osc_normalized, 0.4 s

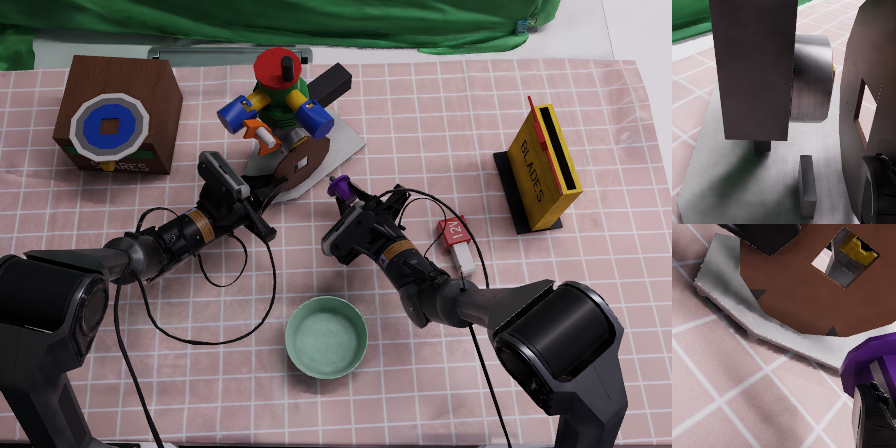R 395 -29 63, 81 46 -35, 58 -62 52, 24. L 413 81 74, 64 -72 -27, -75 -67 2, 3. Camera 10 -3 912, 37 -1 -93, 1 -100 1

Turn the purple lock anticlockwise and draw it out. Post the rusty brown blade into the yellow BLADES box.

[-0.081, -0.103, -0.014, 0.080, 0.245, -0.129, 1.00, -0.230, 0.127, 0.036, 0.113, -0.102, 0.032, 1.00]
